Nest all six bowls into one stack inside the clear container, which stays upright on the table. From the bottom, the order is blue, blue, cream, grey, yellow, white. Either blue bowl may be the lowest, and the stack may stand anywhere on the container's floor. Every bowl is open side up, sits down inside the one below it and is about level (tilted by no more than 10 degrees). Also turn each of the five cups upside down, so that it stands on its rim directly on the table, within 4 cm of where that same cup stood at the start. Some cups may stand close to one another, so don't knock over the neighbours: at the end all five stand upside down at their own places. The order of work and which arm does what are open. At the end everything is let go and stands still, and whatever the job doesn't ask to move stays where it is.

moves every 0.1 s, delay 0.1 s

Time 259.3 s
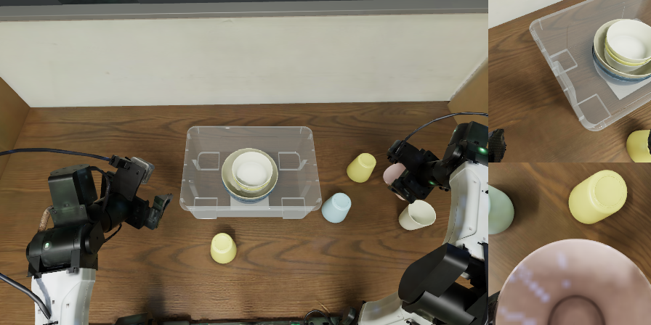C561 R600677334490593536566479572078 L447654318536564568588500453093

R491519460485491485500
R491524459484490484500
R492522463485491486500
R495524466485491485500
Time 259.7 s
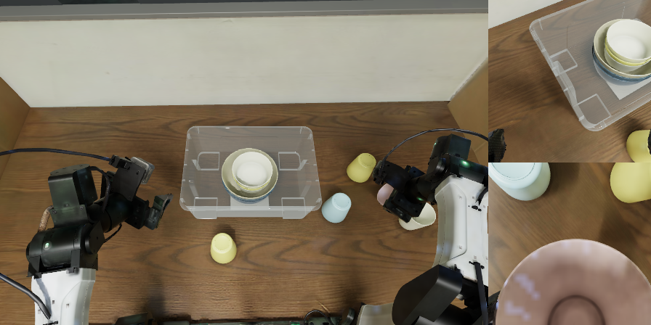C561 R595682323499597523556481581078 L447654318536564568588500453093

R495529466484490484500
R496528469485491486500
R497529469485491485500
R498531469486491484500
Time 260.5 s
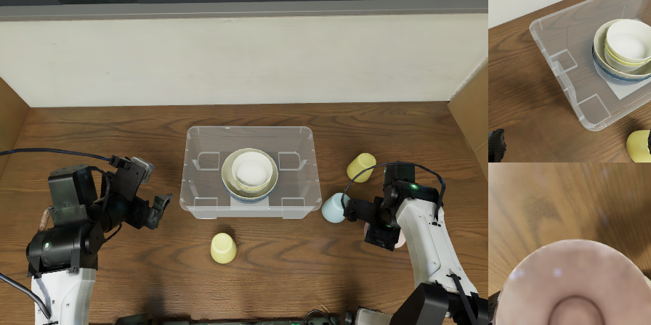C561 R588699306520598502535491593078 L447654318536564568588500453093

R501524474488494486500
R503521479491495487500
R502520479491496489500
R504514483493498491500
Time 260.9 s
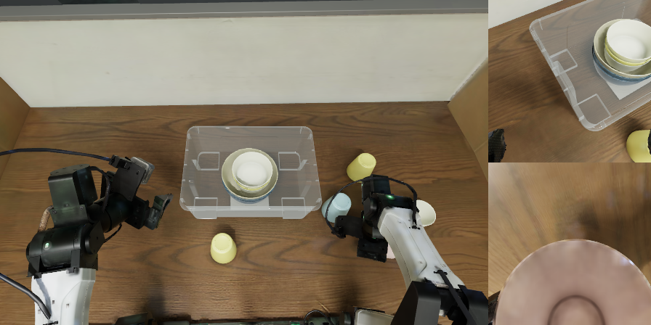C561 R586707300530595495526497597078 L447654318536564568588500453093

R505512487494499492500
R505513490495500493500
R504514490495500494500
R504515488494500495500
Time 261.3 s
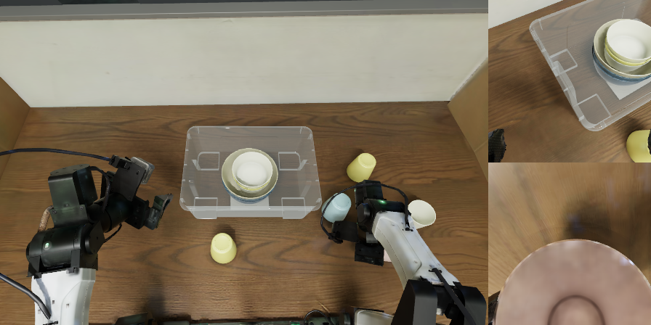C561 R586710299534594495524496597078 L447654318536564568588500453093

R503514488493500496500
R503514489494500496500
R503514490494500496500
R504513489494500496500
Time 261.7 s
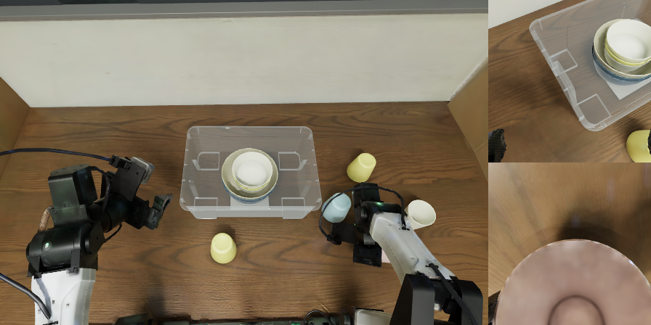C561 R586713299534594495524496597078 L447654318536564568588500453093

R504510489494500496500
R504508489494500496500
R504507489494500496500
R504507489494500496500
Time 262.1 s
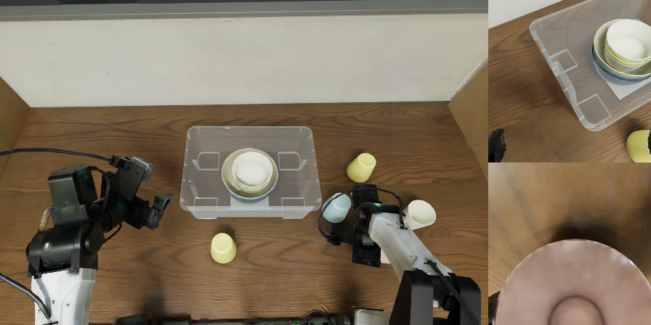C561 R586714299535594494524497597078 L447654318536564568588500453093

R504506490495500496500
R504506490495500496500
R503504492496500497500
R502502496497500498500
R501501498
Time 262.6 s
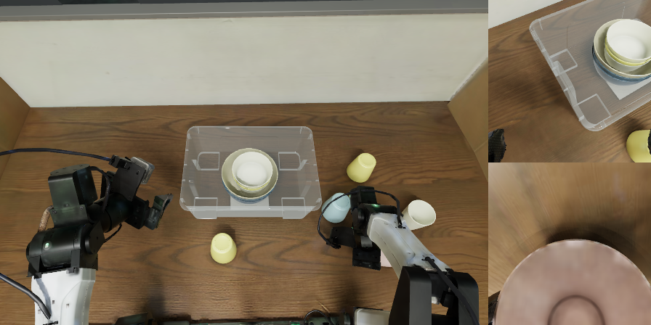C561 R587715297537592491524500597078 L447654318536564568588500453093

hold
hold
hold
R499500500500500500514
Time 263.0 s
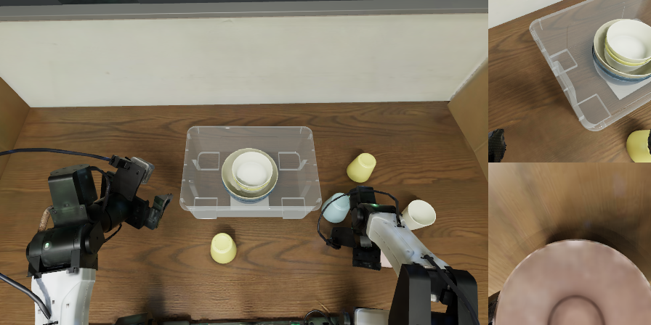C561 R587716296538592490524500597078 L447654318536564568588500453093

R499500500500500500514
R500500500500500500508
hold
hold
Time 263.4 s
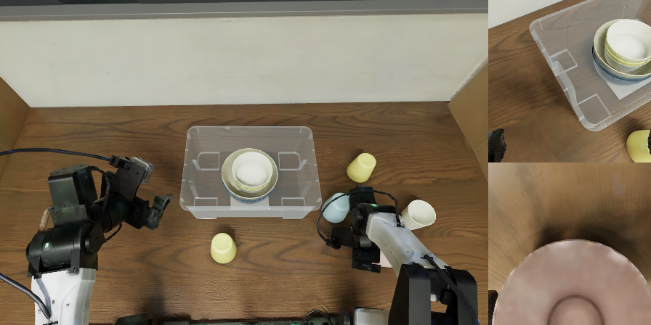C561 R587716296538592490524500597091 L447654318536564568588500453093

hold
R504484507505500503500
R508468514510500507500
R509459512510500512500
R508456509510498516500
R504468501506496519500
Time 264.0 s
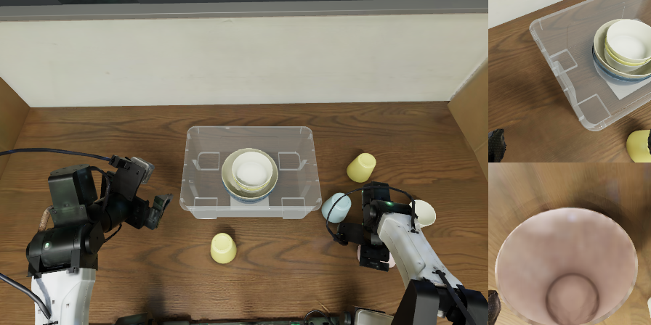C561 R590708297533594493527498596091 L447654318536564568588500453093

R502476500506495522500
R500485503507495521500
R499490504508494521500
R497494505508494518500
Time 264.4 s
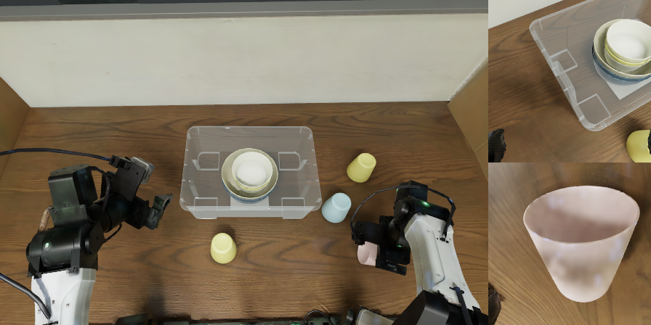C561 R593702294514599494529502596091 L447654318536564568588500453093

R497495507508517512500
R496495509507540507500
R497493508506560504500
R499493507506572502500
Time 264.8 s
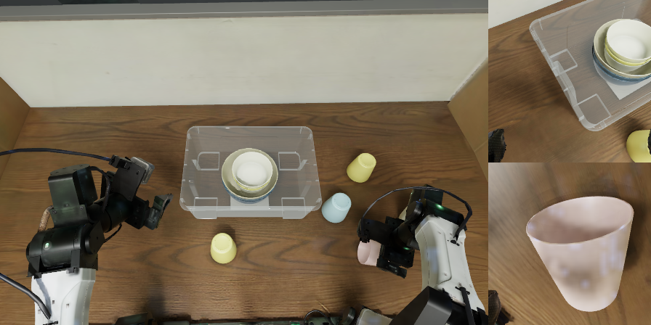C561 R592703293503600496546502589091 L447654318536564568588500453093

R500493507505577501500
R501493507505580501500
R501493507505581501500
R501493507505582501500
